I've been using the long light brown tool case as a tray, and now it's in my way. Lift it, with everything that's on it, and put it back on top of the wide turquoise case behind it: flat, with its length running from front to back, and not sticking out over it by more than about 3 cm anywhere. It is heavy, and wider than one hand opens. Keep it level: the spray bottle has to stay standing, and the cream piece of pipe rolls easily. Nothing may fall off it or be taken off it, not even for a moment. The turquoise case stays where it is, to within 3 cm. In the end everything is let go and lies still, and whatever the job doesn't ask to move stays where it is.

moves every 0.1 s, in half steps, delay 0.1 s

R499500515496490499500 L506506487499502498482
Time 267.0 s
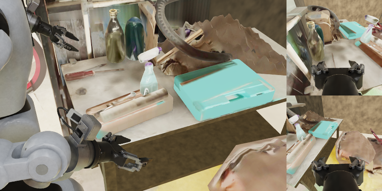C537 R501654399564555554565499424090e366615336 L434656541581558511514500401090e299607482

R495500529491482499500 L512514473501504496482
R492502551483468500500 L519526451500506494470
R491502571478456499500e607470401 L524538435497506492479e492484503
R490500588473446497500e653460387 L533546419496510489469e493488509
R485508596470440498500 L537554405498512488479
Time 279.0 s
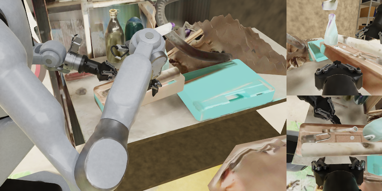C537 R498668462495592538586484548090e477620350 L492664491594532488487500401000e332641501

R506478547508494504500e537466515 L547458465490512491500
R507478538507494502500 L545458459490514491500
R507480538507494502500 L544458457492514490500
R507480544507494502500e526478521 L548458460492514490500
R508478546507494502500e533470520 L548460460492514490500
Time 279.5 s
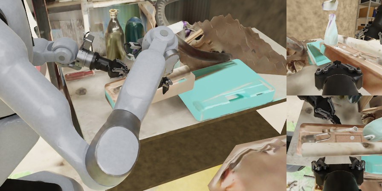C537 R508668466496592539587484546090e483615353 L502663495594532486485500401000e342646504

R506476540507494502500 L546460454490514491500
R506478542508492504500 L545460453490514491500
R506478547508492504500 L546462454493514492500
R504476549507494502500e528472524 L546462454493514492500
R504474549509494501500e529466522 L547460452492514490500
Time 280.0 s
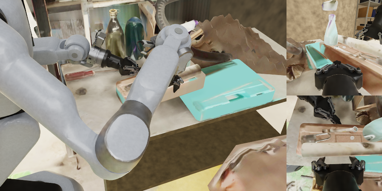C537 R516668468497592539588484545090e487611356 L511663497593532484483500401000e352648507

R505474545507494502500 L547460446490516491500
R505476545508492504500 L544462444490516491500e549506519
R504474554510492503500 L545460448492514490500e548502521
R505472556509492501500e523476530 L545460448494516489500
R505470557509492501500e525470529 L545458448492516490500
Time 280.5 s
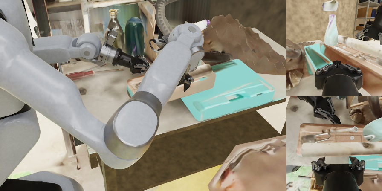C537 R526668471498592539590484542090e492606360 L522663500593532482481500402000e363650512

R505470556509492501500 L544458444492516490500
R503472556509492501500 L544460444493516492500
R503470558510492503500 L543460442493516492500
R504468560510492503500e521478535 L545458442492516490500
R504470560511492500500e520474533 L545460440490516491500e549496513
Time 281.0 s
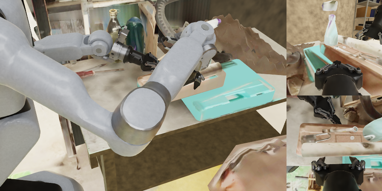C537 R535668473498592539590485540090e495602364 L531663502592532479478500402000e372650515

R504468560511492500500 L547460439490516491500e550494516
R503468564509492501500 L545458440494516489500
R502466567509492501500 L545456440494516489500
R504464566511492500500 L544458438492518490500
R505464564511490500500e516478539 L545458435492518490500
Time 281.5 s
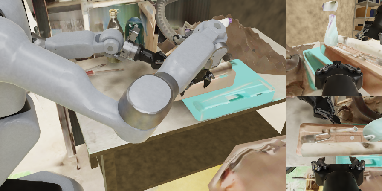C537 R544668476500592539591484537090e498598370 L541663505592532477476500403000e382648519

R504464566511490500500e516474541 L545458435492516490500
R505464568511492500500 L547456435492516490500
R504464571511492500500 L547456435493518492500e552486509
R504464571511492502500 L547456435493518492500e553484511
R504462573511492502500 L545454434494518489500
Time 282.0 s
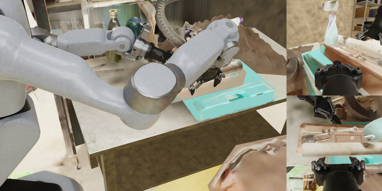C537 R554668478501592539592484535090e501595377 L552663507591532475473500404000e394645521

R502462573511492500500 L545456434492518490500
R504460573513492500500e510474547 L548456430492516490500
R507460574513490500500e511472551 L548456430492516490500
R505460576511490500500 L548456430492518490500e553480501
R504460579511492500500 L546456431494518489500e552478503
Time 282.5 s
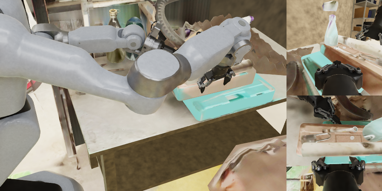C537 R563668480502592540593484533090e503592384 L561663510591532473471499404000e403642523

R502460580513492500500 L545454429495518491500
R500462578513490500500 L542456426495518491500
R499462577513490500500 L541458424492518490500
R495468578511492500500 L536464422492518490500
R493472579511492500500 L534468422495516491500
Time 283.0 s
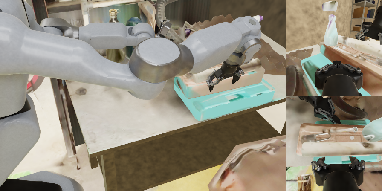C537 R570668483502592540594484531090e503590394 L570663512590532471469500405000e412637525

R488478576513490500500 L529474418495516491500e533486493
R488480574513490500500 L525474415494516489500e530486494
R481480579513490500500 L520476419495516491500
R477478580512490498500 L515478421495516491500
R475476574512490498500 L513470417494516489500
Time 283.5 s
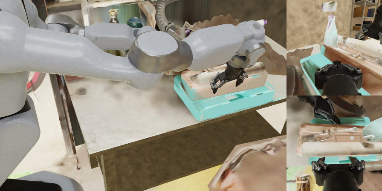C537 R574672484502592540594484531090e502590402 L574668513590532470469500405000e417634525

R474476571513490500500 L513466411492516490500
R474476566513490500500e500486519 L512464413495516491500
R474476564511490500500e501486515 L509466416495514491500e514494497
R474476558508490499500 L509466416495514491500e513492500
R472474560511492500500 L508468421495516493500
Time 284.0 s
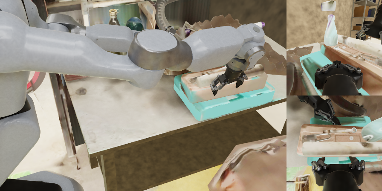C537 R575674484503592540594484531090e502589402 L574671513590532471469500405000e417633526

R472476560511492500500 L508470425495516493500
R472478559509490501500 L507474428495514493500
R473480556509490501500 L505478428495512493500
R473480556509492501500 L505478428496512495500
R472480559509492501500 L505478428496512495500
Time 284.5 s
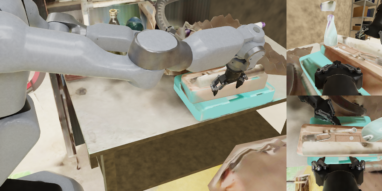C537 R575674484503592540594483531090e502589402 L574671513590531470468500405000e418632526

R472480559509490501500 L505478428494512496500
R472480560509490501500 L504478427494512496500
R472480560509492501500 L504478427496512495500
R472480560509492501500 L504478427496512495500
R472480559508492499500 L504478427496514495500
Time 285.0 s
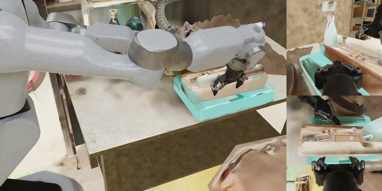C537 R575674484503592540594484531090e502589403 L574671513590531470468500405000e418632526

R472480559508490499500 L504478427496514495500
R472480560511490500500 L504478427496514495500
R472480559511490500500 L504478427496512495500
R472480559509492501500 L504478427496512495500
R472480560509492501500 L504478427496512495500
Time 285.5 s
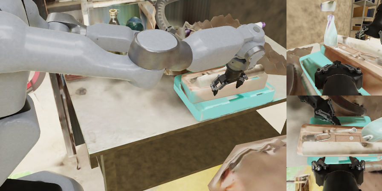C537 R575674484503592540594483531090e502589402 L574671513590531470468500405000e418632527

R479484543507494502500 L502482446497510497500
R486488526504494501500 L501488466497508497500
R492492513504496501500 L498492482499506498500
R496494501502498499500 L497498497500502500500
R497484492 L492496501
R499476485 L485496505
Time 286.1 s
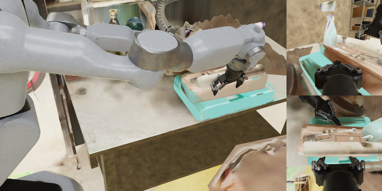C537 R574673483503591541593483532090e503588400 L574670513590531469467500405000e416633528

R500454477 L465494504
R499438473 L451490500
R500454487 L468488499
R497454486 L466476493
R492444477 L451466492
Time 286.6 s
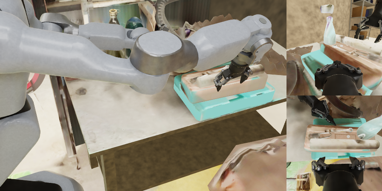C537 R575663478503591541593483531090e504585391 L566669514590532469467500406000e409635531

R502442476 L454470495
R493442475 L454454491499502498527
R483436464e501462442 L447438489499500498527
R478436455e496460429 L452428491501500496540
R470450451 L461430486499502496540
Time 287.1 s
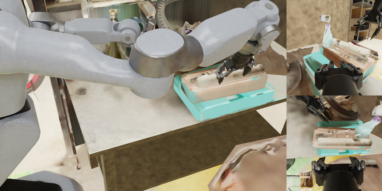C537 R572647467503591541594483531090e504578378 L552658513590532469467500405032e396636536

R470472470 L477450493499502498540
R483484489 L489472498499500498540
R487492498 L495488498500500500528
R492492494e498480488 L495490498500500500515
R491492493e498476488 L496488501
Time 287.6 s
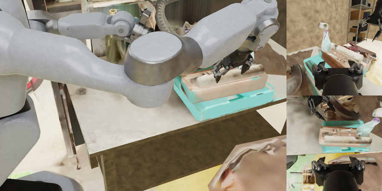C537 R568643463503591541593483531090e503575369 L549651512590532468467500406087e392635538

R494494489 L496486501
R495496493 L496490501
R497496499 L498494501
Le497494510
Le497494510
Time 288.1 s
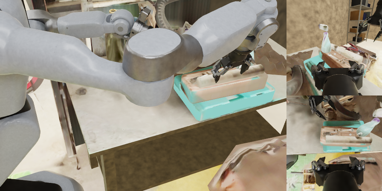C537 R567642461503591541593483532090e503572367 L549649512590531469467500406089e391635538

hold
L499496498
L499496498
hold
hold
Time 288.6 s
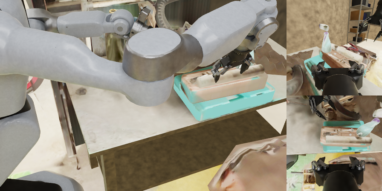C537 R567642461503591541593483532090e503572367 L548649512590531469467500406089e391634539

hold
hold
hold
hold
hold
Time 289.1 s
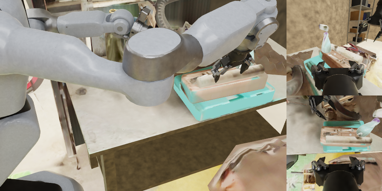C537 R567642461503591541593483532090e503572367 L548649512590531469467500406089e391634539

hold
hold
hold
hold
hold
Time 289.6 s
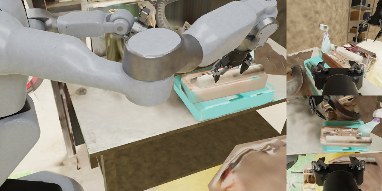C537 R567642461503591541593483532090e503572367 L548649512590531469467500406089e391634539

done
